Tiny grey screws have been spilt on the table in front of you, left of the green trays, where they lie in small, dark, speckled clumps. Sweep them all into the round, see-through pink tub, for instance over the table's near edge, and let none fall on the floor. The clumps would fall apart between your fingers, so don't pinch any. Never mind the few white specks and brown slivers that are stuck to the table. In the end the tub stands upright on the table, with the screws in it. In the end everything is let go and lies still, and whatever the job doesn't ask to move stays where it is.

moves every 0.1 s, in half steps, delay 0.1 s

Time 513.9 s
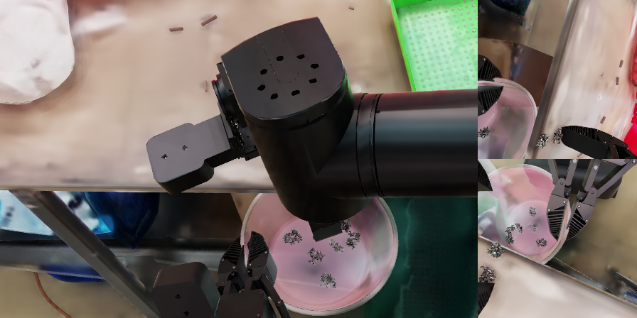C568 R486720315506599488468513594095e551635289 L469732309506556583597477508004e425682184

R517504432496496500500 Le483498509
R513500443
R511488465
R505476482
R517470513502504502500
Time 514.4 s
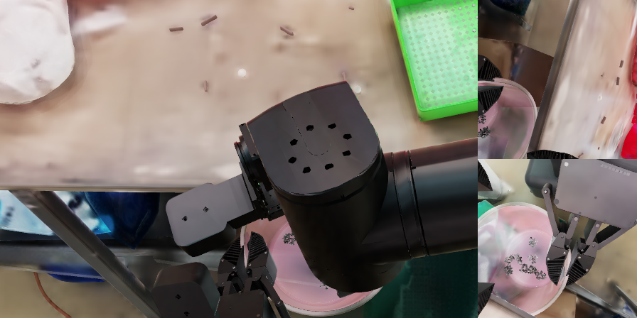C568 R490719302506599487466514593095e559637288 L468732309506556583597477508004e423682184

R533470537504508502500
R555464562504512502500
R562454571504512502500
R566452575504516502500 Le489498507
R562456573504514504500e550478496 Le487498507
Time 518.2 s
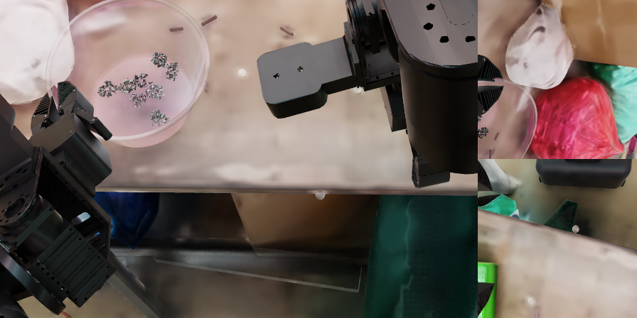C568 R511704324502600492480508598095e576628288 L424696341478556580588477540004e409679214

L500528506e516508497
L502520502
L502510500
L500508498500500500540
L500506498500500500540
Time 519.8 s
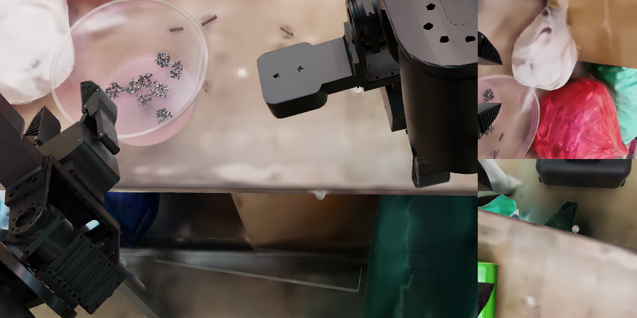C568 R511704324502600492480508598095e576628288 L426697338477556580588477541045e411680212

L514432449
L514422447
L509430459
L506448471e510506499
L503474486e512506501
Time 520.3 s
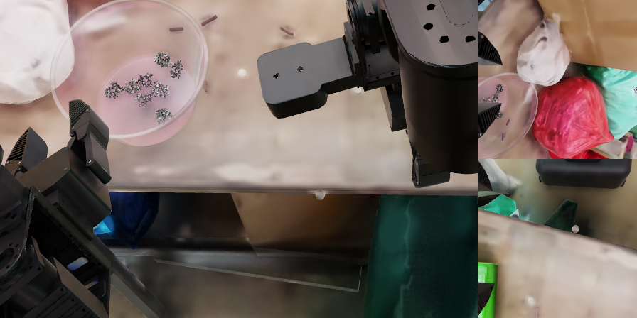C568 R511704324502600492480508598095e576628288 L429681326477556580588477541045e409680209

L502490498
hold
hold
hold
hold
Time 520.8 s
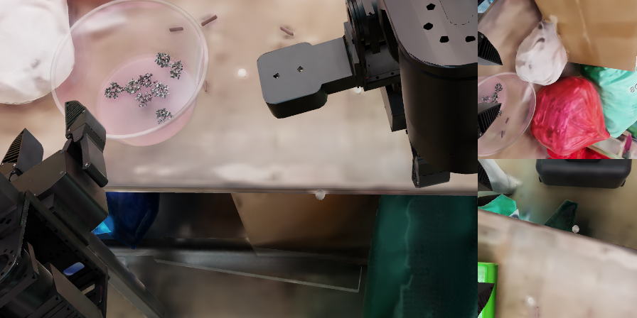C568 R511704324502600492480508598095e576628288 L429679325477556580588477541045e411680209

hold
hold
hold
hold
hold
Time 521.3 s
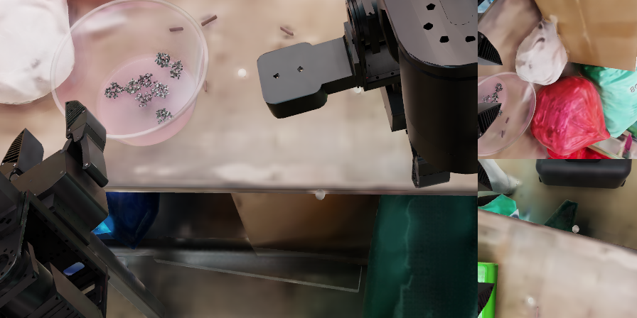C568 R511704324502600492480508598095e576628288 L429679325477556580588477541045e411680209

hold
hold
hold
hold
hold
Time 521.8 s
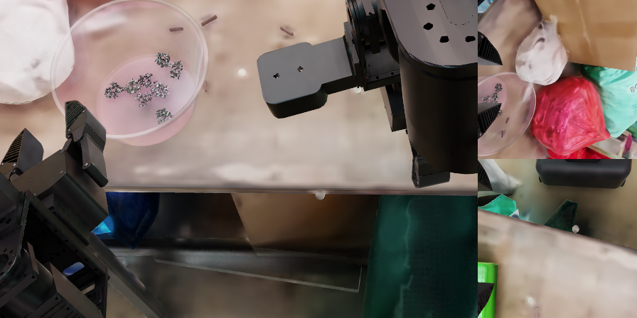C568 R511704324502600492480508598095e576628288 L429679325477556580588477541045e411680209

done
